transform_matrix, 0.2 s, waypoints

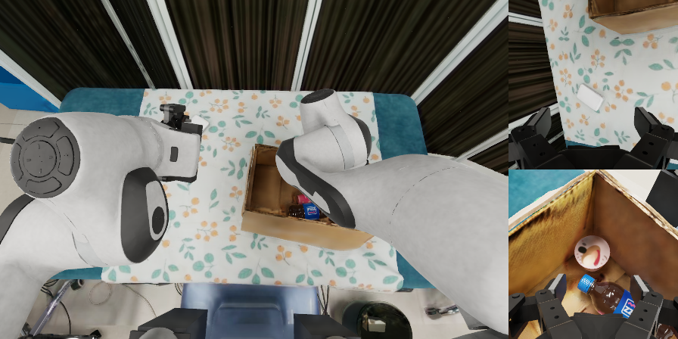R 433 -240 143, -44 -35 -83, -64 77 2, 68. L 488 149 362, 50 -8 -86, -86 12 -50, 85. Camera 244 -14 848, 36 2 -93, 4 -100 0
right matrix: -0.632 -0.639 -0.439 0.433 -0.538 0.769 -0.345 -0.240 0.558 0.018 -0.829 0.143; gripper: 0.068
left matrix: -0.145 -0.856 0.497 0.488 -0.989 0.123 -0.076 0.149 0.004 -0.503 -0.864 0.362; gripper: 0.085

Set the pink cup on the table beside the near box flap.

right matrix: -0.611 -0.605 -0.510 0.424 -0.465 0.796 -0.387 -0.261 0.641 0.000 -0.768 0.102
left matrix: -0.147 -0.855 0.497 0.488 -0.989 0.126 -0.075 0.149 0.001 -0.503 -0.864 0.363
